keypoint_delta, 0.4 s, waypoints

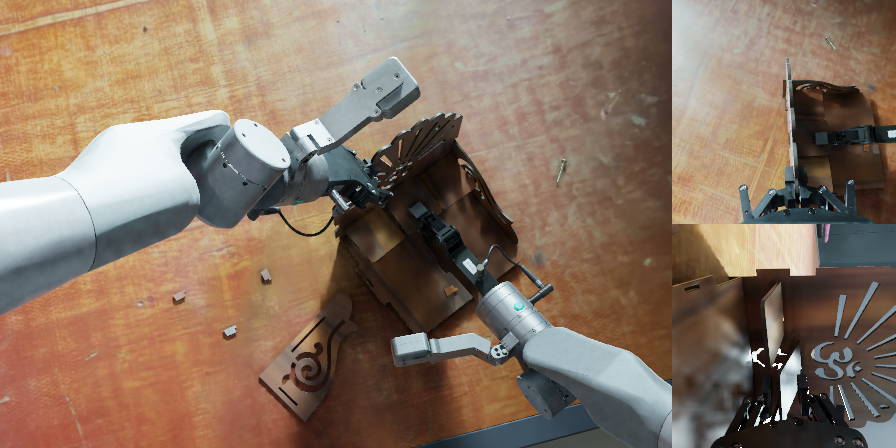R 110 1009 286, -57 26 78, -16 -97 20, 23. L 36 884 310, 49 81 32, 60 -5 -80, 3. Camera 1075, 0 96 27, 100 0 0

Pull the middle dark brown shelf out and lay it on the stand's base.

R501499501497498499498507498 L499505495495502503500502496
